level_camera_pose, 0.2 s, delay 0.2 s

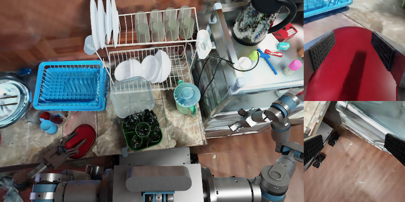R 425 1131 304, -2 98 21, 78 -12 61, 92. L -414 1276 247, 53 46 71, 80 0 -59, 59. Camera 1321, -1 94 34, 100 1 0
R606783326498598521578488561092 L396819312553546571580500441059

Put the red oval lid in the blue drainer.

L396823311552548571581500441060
